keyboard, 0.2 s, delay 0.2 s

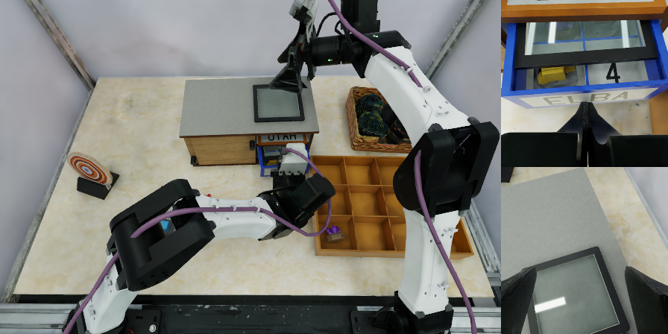R 53 463 531, -92 29 25, 27 3 96, 87. L 77 672 363, -1 37 93, 100 0 1, 0. Camera 709, -2 87 50, 100 2 0

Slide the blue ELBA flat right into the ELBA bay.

R> f5 w9 i1 L> a1 w16
